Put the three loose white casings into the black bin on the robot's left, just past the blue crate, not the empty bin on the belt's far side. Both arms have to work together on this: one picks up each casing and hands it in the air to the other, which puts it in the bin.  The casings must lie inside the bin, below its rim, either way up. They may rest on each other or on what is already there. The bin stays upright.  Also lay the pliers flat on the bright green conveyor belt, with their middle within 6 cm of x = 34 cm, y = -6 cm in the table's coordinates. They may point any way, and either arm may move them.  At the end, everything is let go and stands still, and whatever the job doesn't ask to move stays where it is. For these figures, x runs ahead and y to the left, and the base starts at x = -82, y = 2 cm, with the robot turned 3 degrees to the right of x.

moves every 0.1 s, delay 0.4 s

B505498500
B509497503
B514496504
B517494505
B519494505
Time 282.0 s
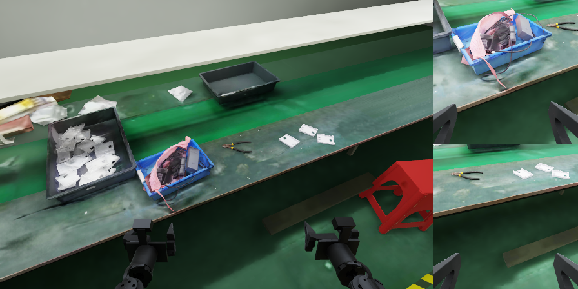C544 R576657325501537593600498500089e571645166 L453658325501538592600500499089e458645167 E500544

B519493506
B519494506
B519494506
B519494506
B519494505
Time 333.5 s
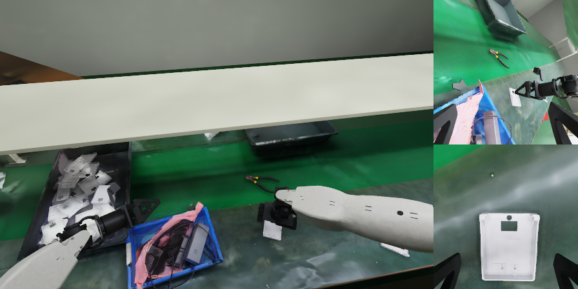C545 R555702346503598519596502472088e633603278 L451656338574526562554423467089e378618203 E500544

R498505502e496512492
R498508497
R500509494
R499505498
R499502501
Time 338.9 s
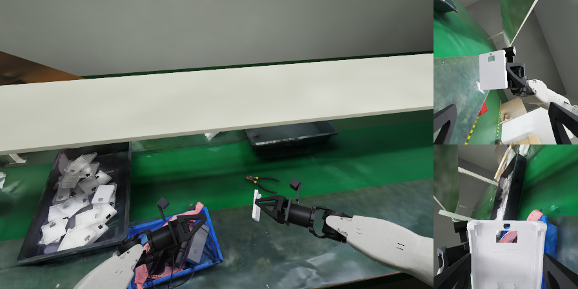C545 R530654337410513541527592529067e653607245 L494652323591486540505409458089e400638205 E500544

R487496497502498506490 L507496504
R489495501501500503490 L506498502
R491494502502500502490 L505499502
R492494502502500502490 L504498502
R492494502501500502490 L503499501
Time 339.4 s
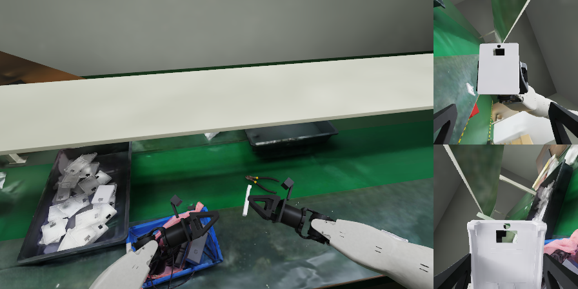C545 R522647336408488537504591540067e647615246 L502650325591482538500410457089e406642208 E500544

R492494503501499503490 L504499501
R493494503 L504499501
R494495503501500502490 L504498501
R497495501 L502499500
R499497501
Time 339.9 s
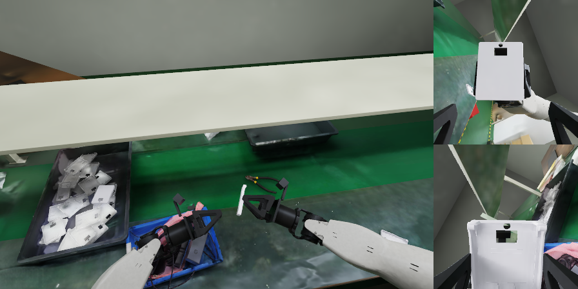C545 R519646336408484537501591542067e644617247 L504650326591483538500410457089e407643209 E500544

R500497501
R500497501
R500497501
R500497501
hold
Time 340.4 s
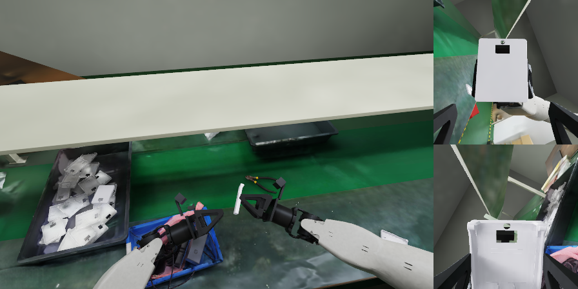C545 R517645337409482536500590543067e643619248 L505650326591483537500409458089e409644210 E500544

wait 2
L509498503
L517497507
L524494509501500498500
L524492510
L520493509
L517493509
L512494507
L508495506
L504496503500500500460
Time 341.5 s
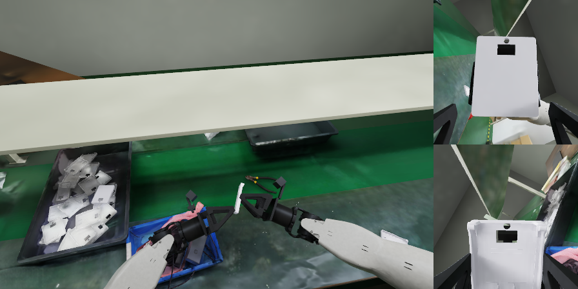C545 R517645337409482536500590543067e643619248 L515649329591482537499409458089e414647213 E500544

L501498502500500500460
L499498501500500500460
L499498501500500500460
L499498501500500500460
L499499501500500500460
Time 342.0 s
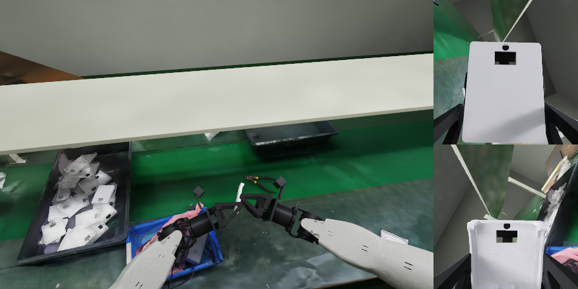C545 R517645337409483537500590543067e643619248 L518648331591482537499410457067e417648215 E500544

R500499500500500500524
R500499500500500500524
R500499499500500500522
R500500500500500499505 L500497500
L500497500
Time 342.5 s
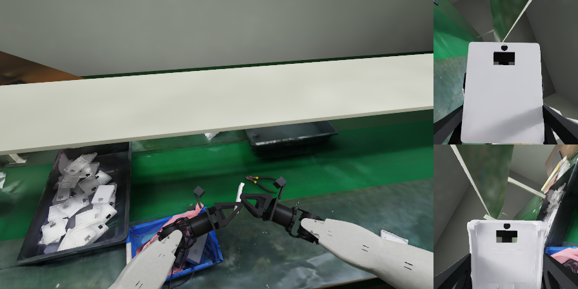C545 R517645337409483537500590543067e643619248 L518648331591482537499410457067e417648216 E500544

L500498500
hold
R508501497 L493499498
R516502495 L486500496
R526505495 L478504495e490495489
R533509494 L472505496e488493488
R536510494500501495500 L469507497499498502490
R539512495501501491500 L467507498498497504490
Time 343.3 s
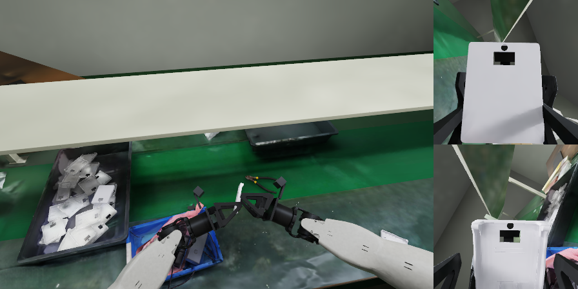C545 R519645336409482536499590543088e644617247 L517648331591482536499410457067e416647215 E500544

R540510496502501488500e522479482 L464507500497494507490
R540509496502501487500e521478482 L465505501497493509490
R538510495502501486500 L467504500497493510490
R538512493502501485500 L467505501496492510490
R538511495502500486500 L467504502497492509490e488490482
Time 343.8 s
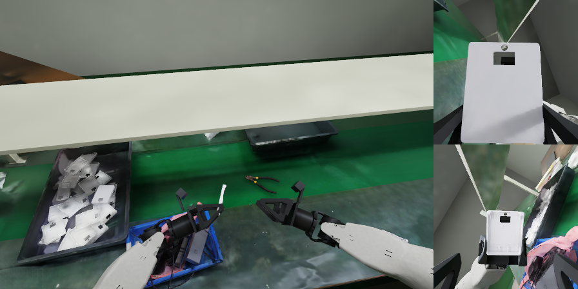C545 R535649334407490536508589546088e652610241 L501650332590487541506409459067e409644210 E500544

R539509496503500486500 L467505502497492509490e490491483
R538509497503500486500 L468506502496492510490
R538507498503499486500 L469506502496493510490
R539507499503499486500 L468505503496493510490
R539508500502499486500 L466504505496493510490
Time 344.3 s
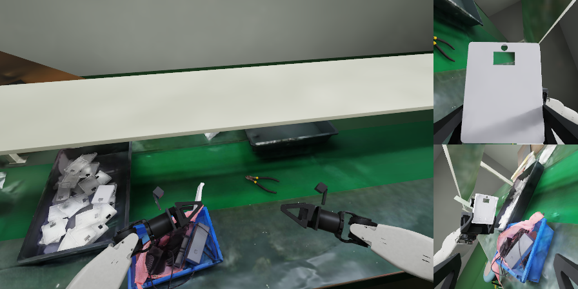C545 R553655332408510537529582549088e661599234 L484652335584505555527410465067e400638204 E500544

R539509499502499486500e509483488 L468504505496493510490
R539508500503498485500e508484489 L468505505496493510490e493492493
R539509498502498486500 L468504506496493510490e495494494
R539515494500498486500 L469505506496493510490
R540512497501498486500 L470506505496494510490
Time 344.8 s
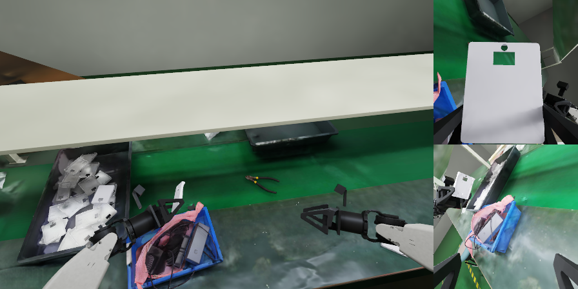C545 R571660331411531535546570554088e667590230 L468655338573524564547415477067e395634200 E500544

R539510499502497486500 L469505505496494510490
R539508500502497486500 L467504507496493511490
R539508501502497486500 L468504507496493510490
R538508500502496486500 L469505508496494510490
R539508500501496487500 L468505508496494510490
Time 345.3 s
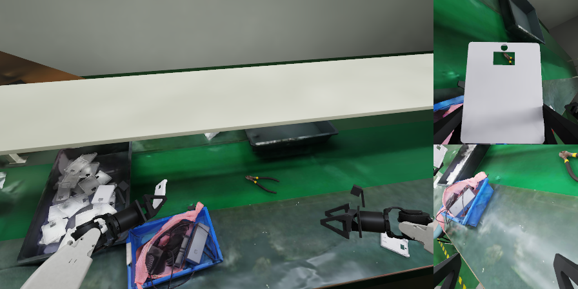C545 R589666329420550533558555559088e670583226 L451658342559540570564424489067e391631199 E500544

R539508500501496487500 L468505509496493511490e499499505
R539508501501496487500 L467503511496493511490e501500507
R538508500501495487500 L469503512496493510490
R538508500501495487500 L469504511496494510490
R538509500500495487500 L468504512496494510490
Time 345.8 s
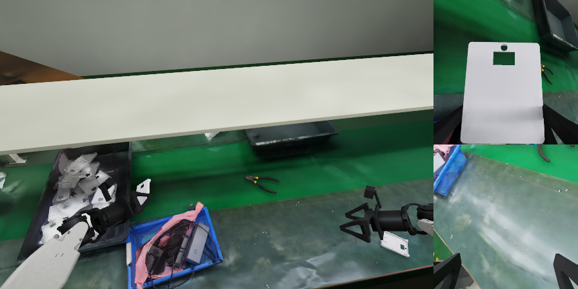C545 R607672329431567529565539566088e671579225 L436662345541556572578437504067e388628200 E500544

R538509500500495487500 L467504512496494511490
R538509501500495487500 L468504513496493511490
R537508501500495487500 L470507512495494510490
R537509501499494488500 L470507512495494510490
R536509501499494488500e498506501 L468506513496494511490
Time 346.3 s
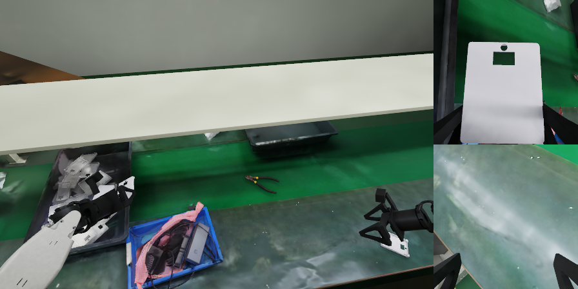C545 R625678328446581523565523573088e672577225 L419665351521566572587453518067e387628205 E500544

R537510502499494488500e498507501 L469506513496494511490
R535514498499493488500 L470507513495494510490
R535521492497493488500 L470508514495494510490
R533518494497493488500 L470508515495494510490e499495523
R533513501498494489500 L472510515495494510490e500496524
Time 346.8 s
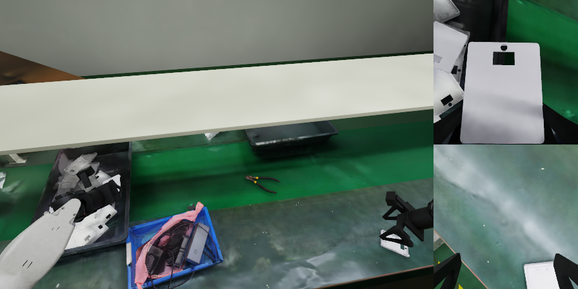C545 R644680331463591519560508580088e671577226 L404669356500575567591472531067e387627213 E500544

R531511503498494490500 L473511515495494510490
R519506503499496494500 L481504511498495506490
R512509503500498497500 L487505510499497503490
R511512502500499498500 L489509509498498503490
R513515501499499498500 L486512509497498504490
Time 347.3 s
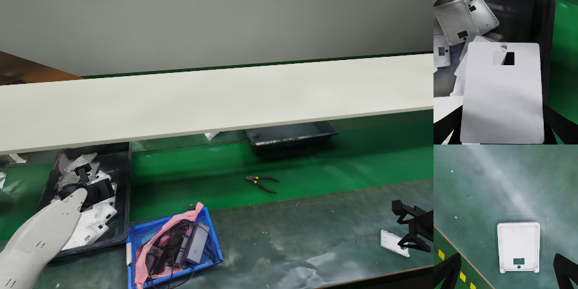C545 R662690327481598510551501586088e670581228 L389676362480579558590493542067e388627222 E500544

R507509500 L492506507
R501506502 L495505506
R499505502 L496507504e498495505
R499507501 L497508504e498495505
R498507500 L497506503
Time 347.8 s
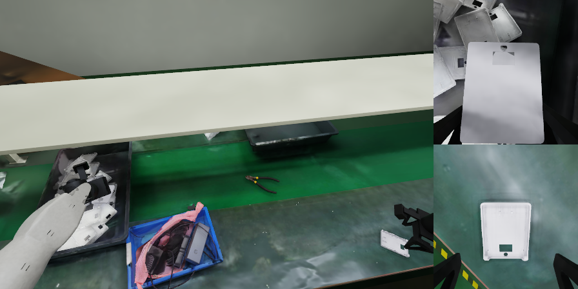C545 R668696327485599508549500587088e668585230 L383681366473580554589499546067e389627229 E500544

R499507500 L495503504
R500506500 L495503505
R501506500 L496504504
R500504500 L498505503
R500503500 L501503501
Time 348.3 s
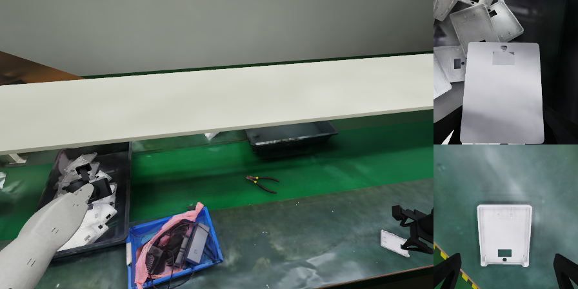C545 R667699328485598508549500587088e667587232 L382684368473580554589499545067e390627231 E500544

hold
hold
hold
hold
R495506500 L499506502501499501490
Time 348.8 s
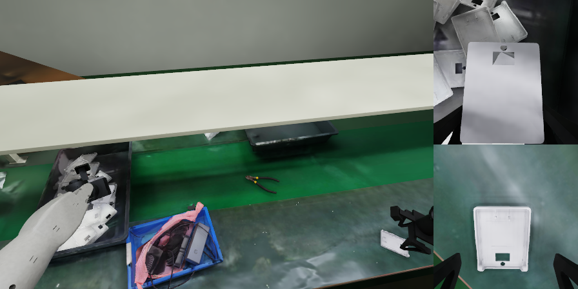C545 R668700328485598509549500587088e667588233 L381686369473580554589499546067e390627232 E500544

R490511500 L498513504
R490510499 L501512502
R492510499 L501510503
R496509500 L499508504
R497510500 L497508505501499501490
R498506499 L499505502
R498506499 L502505501
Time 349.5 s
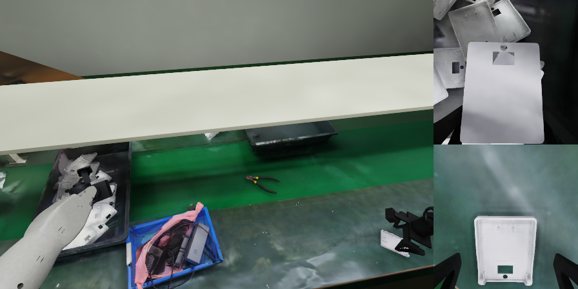C545 R664704328484598508548500588088e666590233 L381691370472579554589499546067e392628233 E500544

R499505500 L501505501
R500506500 L500505502
R499505499 L500504501
R499505499 L500503501
R500505499 L500503501
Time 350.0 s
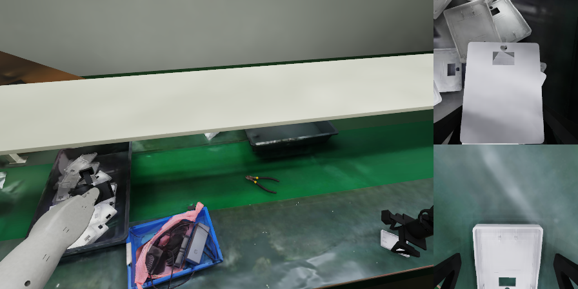C545 R664708328485598509549500587088e664593234 L380694371471578555588500547067e393629235 E500544

R500503500500500499460 L500503501500500500524
R500501500500500499460 L500501501500500500524
R499500500500500500460 L501499501500500500522
R500499500500500500460 L500498500
R499499499500500500460 L500499500
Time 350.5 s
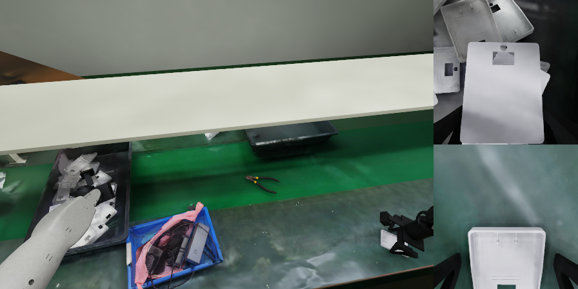C545 R664710328485599509549500587076e664594235 L379696371471579555588500547067e394630236 E500544

R499499499500500500460
hold
R500488500 L501492498
R500477500 L502485496
R497470500 L506478493
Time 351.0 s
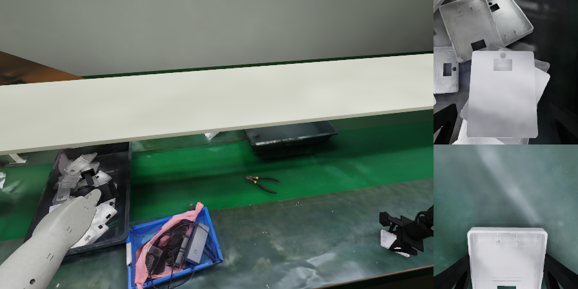C545 R664711328485599509549499587067e664593235 L380696371471578555588500547089e394629235 E500544

R498468501500501501490 L505475490
R488468503501503505490 L510474487501502497500
R478469505503505508490 L515474486502504494500
R471472504503506510490 L518476483503506492500
R471476502503507510490 L519479483504506491500
R472480499502507510490 L522482482504507491500
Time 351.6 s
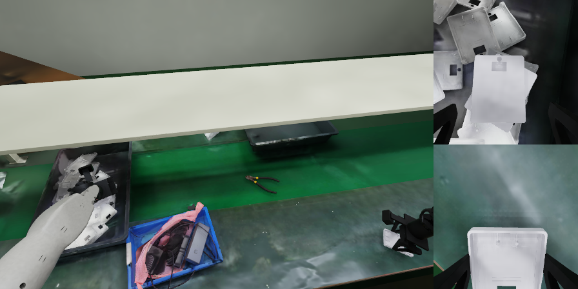C545 R661701327483598508550502587067e667588232 L383686370472578556588498547089e391628231 E500544

R470481498501507511490 L523484482504507491500
R469481499501506512490 L525485482505507490500
R469481501501506512490 L525485483505506490500e496497476
R468482501501506511490 L527488482504506490500e498499477
R467483500501506511490 L530490482504507489500
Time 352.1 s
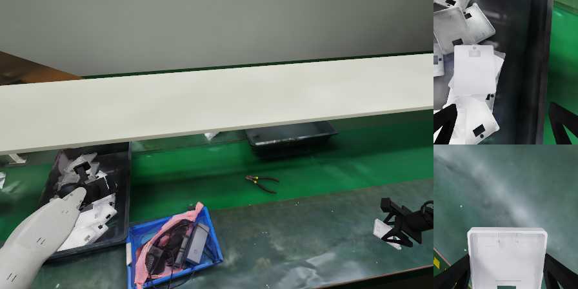C545 R645690329466593516559508580067e669583228 L394675363492576565591480536089e386625221 E500544

R466483500500506512490 L531492482503507489500
R468484500500506512490 L529492483503507490500
R468484501500506512490 L528490485504507490500
R467484500500505512490e499504494 L528489485505506490500
R466484501500505512490e499506495 L529491484504506490500e505504483
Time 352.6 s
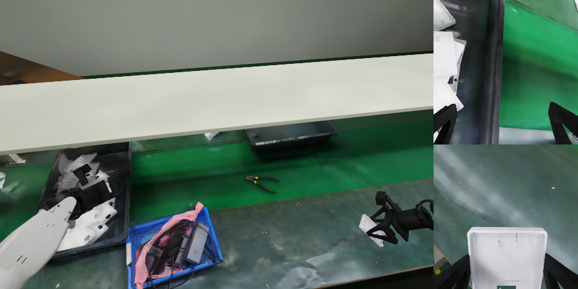C545 R628682330449583522565520573067e670581226 L409667357513569571589460523089e383624211 E500544

R463487499499506514490 L531493484503507489500e507505484
R459490495498504514490 L532494484503507489500
R461491496498504513490 L532495484503507489500
R462486501499504513490 L531494485503507489500
R464485503499504513490 L531494485503507489500
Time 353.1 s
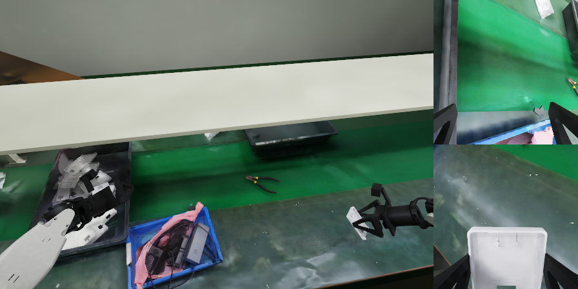C545 R613673333436571530567533566067e670582224 L423661351533558574582443508089e384624204 E500544

R464485503499504514490 L531494485504507490500
R462486502499503514490 L531494486504507490500
R463487501499503513490 L532496486503507489500e512509492
R463486502499503513490 L533496486503507489500e514510493
R462485502498503514490 L533497485503507489500
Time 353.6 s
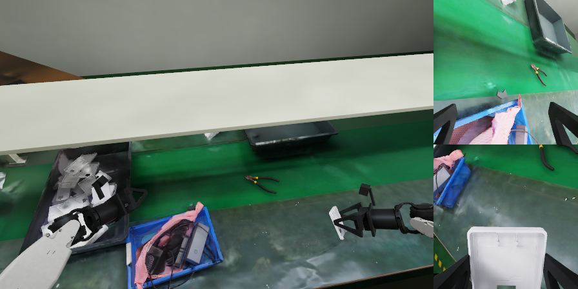C545 R595668332423556532562551560067e669587224 L438658344553545572569428494089e387627199 E500544

R463486502498503514490e490522500 L534497485502508490500
R462486502498502514490e488524500 L532496486502508490500
R461489499497502514490 L532495488503508490500
R461490498497501514490 L532496488503508490500
R462488501498501515490 L532496489503508490500
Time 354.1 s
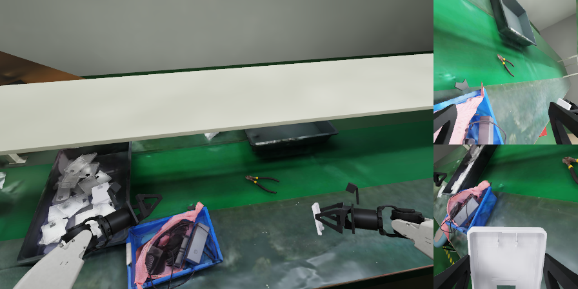C545 R578662333415538536552565555067e666594225 L455655338568528567553417481089e392631197 E500544

R462486503498501515490 L531495490503508490500e517512502
R462486503497501514490 L531496491503508490500e518513503
R463486503497501514490 L533496491503508489500
R463485503498500514490e478530502 L533497490503508490500
R462486503498500514490e475531502 L531496492503508490500
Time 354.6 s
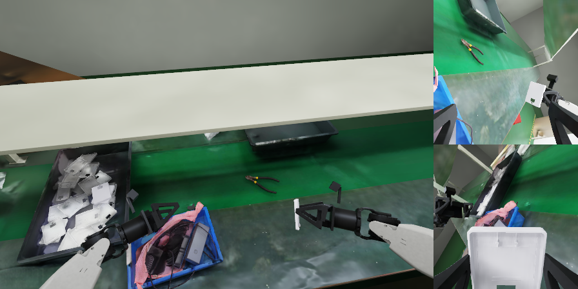C545 R560657333409519537537578550067e659606226 L471654332581511557534411469089e397635197 E500544

R461488501497500515490 L531495493503508490500
R462490501497499515490 L532496493502508491500
R463489503497499514490 L533495494502508491500
R477491504498500509490 L520496497502504495500
R479491503499499506490 L516496502501502497500
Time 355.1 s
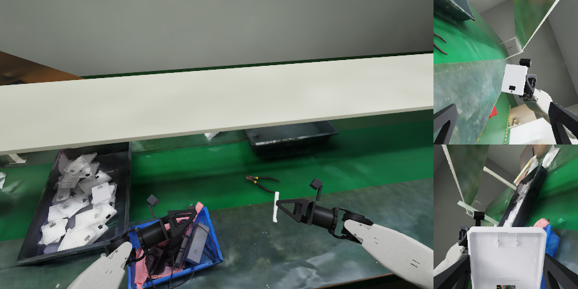C545 R542651335407499538518587546067e650618228 L487652327589492545512409461089e404641200 E500544

R481491504499499505490 L516496502
R480490506500500506490e482514503 L517496503501501499500
R485490504500500504490e486511502 L513497501
R487493502 L508496502
R490495502 L506496503
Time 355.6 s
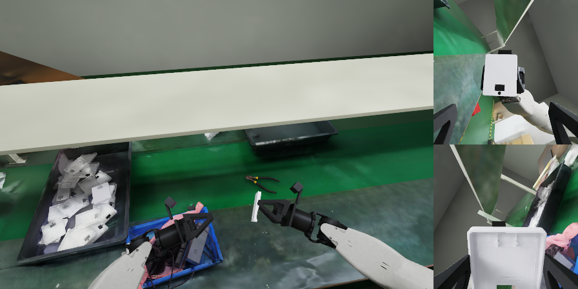C545 R530649335408487537504591542067e641628229 L498652325591484538501409458089e410644203 E500544

R491495503 L506497504
R491494503 L506497504
R491494502 L506497502
R492494503 L505498502
R492493503 L505498502
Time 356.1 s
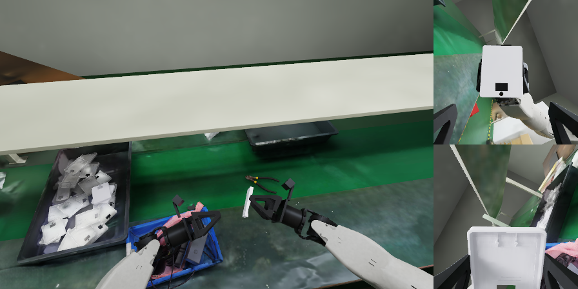C545 R524647337409484537501591542067e636632231 L503650326591483537500409458089e413646205 E500544

R492493503 L505497502
R495494502 L503498502
R497494502
R499495502
R500495502
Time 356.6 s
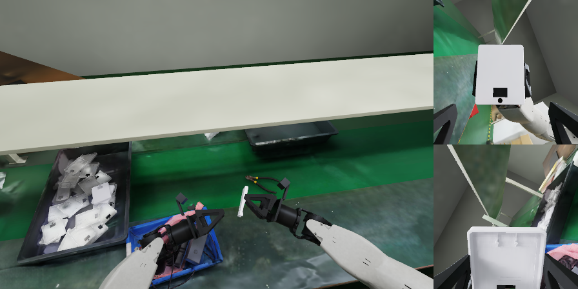C545 R520646337409484537501591541067e634633232 L506650327591482537500409458089e415647206 E500544

R500495501
R500495501
R500496501
R500497501
R500498501
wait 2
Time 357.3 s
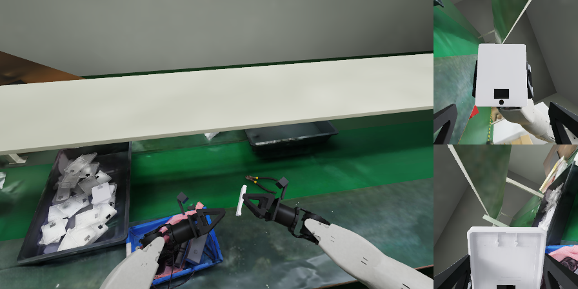C545 R519646337409484537500591541067e633633232 L506650327591482537500409458089e415647207 E500544

hold
L509498502
L519498504500501500500
L525496506
L526494508
L520493509
L517493508
L512495506
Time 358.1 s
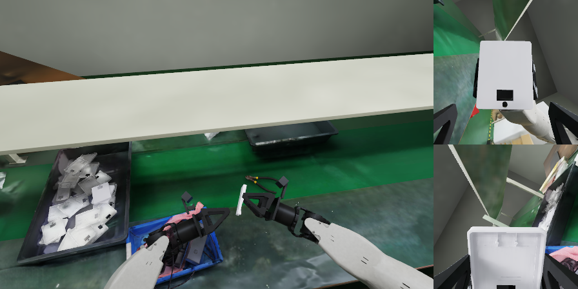C545 R519645338409484537501591542067e633633232 L512650328592483536500409458089e418649209 E500544

L509496504
L505497502499500500460
L501498501499500500460
L499498500500501499460
L499498500500501500460
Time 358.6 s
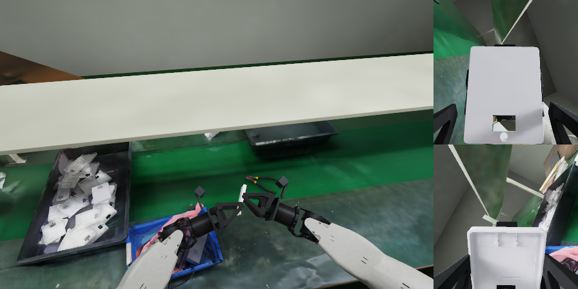C545 R519645338409483537500591542067e633633232 L520649331591483536500409458089e424651213 E500544

L499499500500500500460
L500498500500500500460
R500498499500500501524
R500498499500500501524
R500498499500500501522
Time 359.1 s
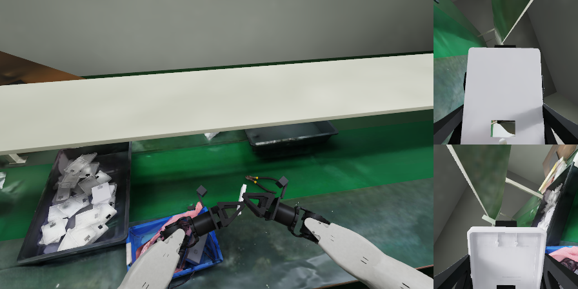C545 R519646338409484537501591542067e633633232 L520649332592483536500409458067e425651213 E500544

R500501500500500500505
hold
hold
hold
R507500497 L492500498
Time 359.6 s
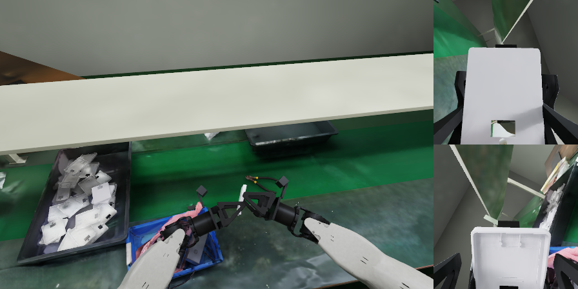C545 R519645338409483537500591542088e634633232 L520649332592483536500409458067e424651213 E500544

R514502495 L484501496
R521503492 L474503495
R526506490 L468504496
R525505490 L465505497499499502490
R523504491 L464505498499498503490
R520502492 L463505498499496505490
R518502493 L463505499499495507490
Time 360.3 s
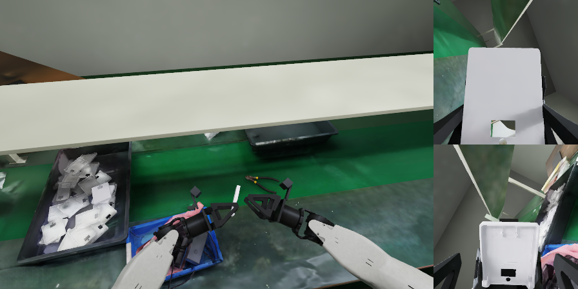C545 R525646335408482536499591543088e637631230 L512649331592483536500409458067e420649211 E500544

R517501494 L464505499499494509490
R516501494e506495489 L464505500498493510490
R514501494e505496490 L463504501498493509490
R511502493 L464504501499493509490
R509503492 L464505502499494510490
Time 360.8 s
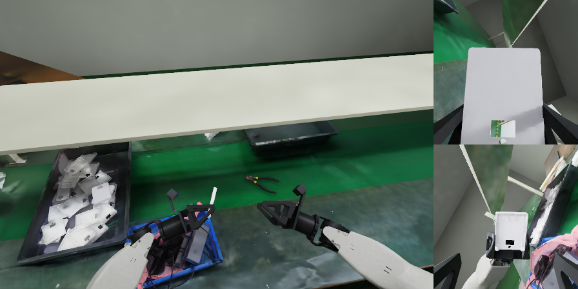C545 R534648332408483536500591542088e642627226 L494652331590492543511409460067e409644206 E500544

R510502494 L464504502498494509490
R509501496 L463504503498494509490e487488488
R509501496 L463504502498494510490
R506500498 L465506502498494510490
R504499499 L466505501498494510490
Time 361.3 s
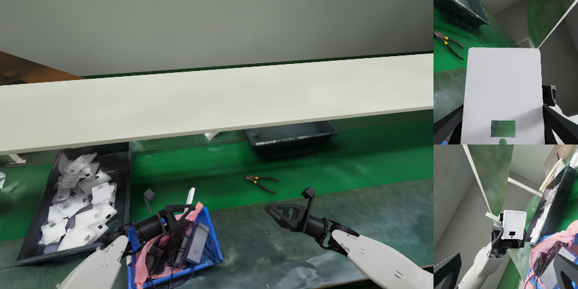C545 R539649330409482537500591542088e645625223 L476654333584508553531411465067e401638200 E500544

R501498500 L464505503498494510490
L464504504498495510490
L465505504498495510490
L464505504498495510490
L464505504498494510490
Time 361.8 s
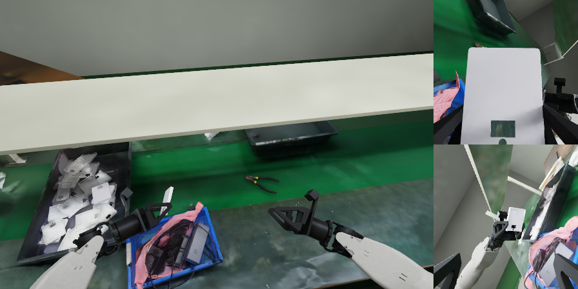C545 R541650329408483536500591542088e646624222 L458657335575523562549417472067e394633196 E500544

L464505505497494510490
L464506505497495510490
L464506505497495510490
L462506506498495510490
L463505505498495510490
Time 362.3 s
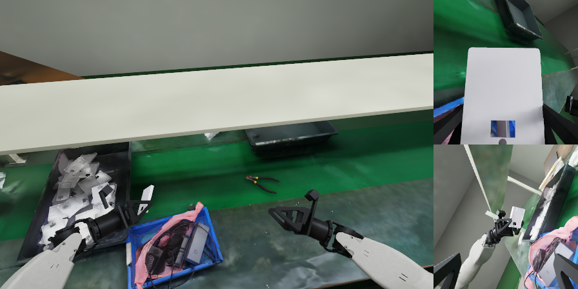C545 R541650328409483537500591542088e646624222 L441659338563537568564426481067e388627195 E500544

L463506506497495511490
L463506506497495511490
L463506507497495510490
L463505507497495510490
L463505508497496511490
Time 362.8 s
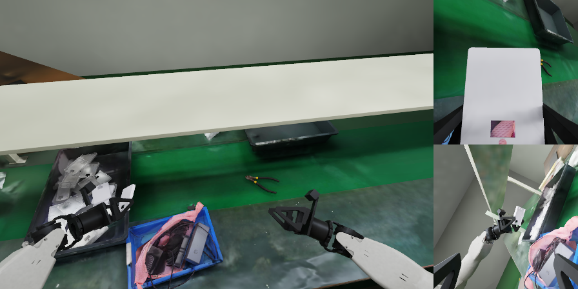C545 R541650329409483537500591542088e646624222 L423662341550550571577437490067e384623195 E500544

L463503509497496511490
L463502510497495510490
L464503510497495510490
L464505510497496510490e489486512
L463505510497496511490e488485514
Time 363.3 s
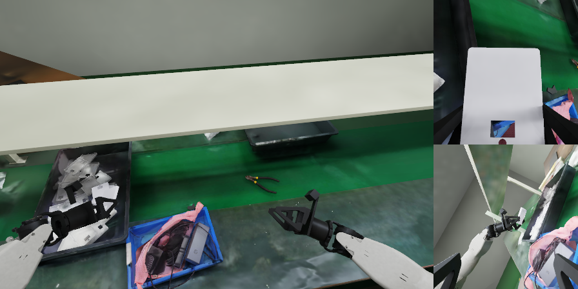C545 R541650328409483537500591542088e646624222 L405667344534562571588452501067e380619198 E500544

L462504510497496511490
L463503512497495510490
L464504512497495510490
L466506511496496510490
L465507512496496510490
